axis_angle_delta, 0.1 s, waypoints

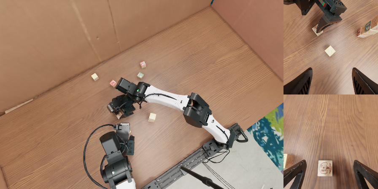R 418 139 78, -4 71 -71, 100 7 1, 72. L 277 170 182, 40 -29 -87, -57 -82 1, 57. Camera 199 127 958, 26 -16 -95, -53 -85 0

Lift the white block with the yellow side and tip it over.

right position: -0.8 -0.3 -4.7; rotation: -0.79 0.60 -0.06 1.6; gripper: 7.2
left position: 0.0 0.0 0.0; rotation: 0.41 -0.64 -0.65 0.3; gripper: 5.6
